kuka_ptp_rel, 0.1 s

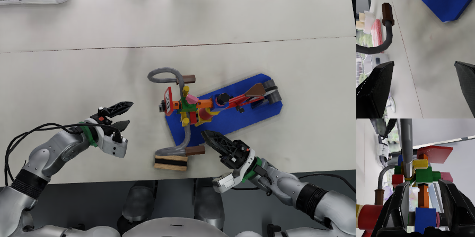R joints -75 -92 109 -37 -18 -1 -54, 240 -62 205, 55 82 16, -4 -17 99, 29. L joints -34 86 -41 -11 -1 -23 -21, 294 132 125, 51 -66 -55, -55 25 -80, 62. Camera 176 -7 862, 15 2 -99, 3 -100 -1

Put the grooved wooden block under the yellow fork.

R: PTP_REL {A1 4.27, A2 0.50, A3 -4.16, A4 -0.12, A5 -0.10, A6 -0.10, A7 1.43}
R: GRIP(27.8)
L: PTP_REL {A1 0.21, A2 0.40, A3 -0.23, A4 0.04, A5 -1.36, A6 -0.34, A7 -0.83}
L: GRIP(61.6)
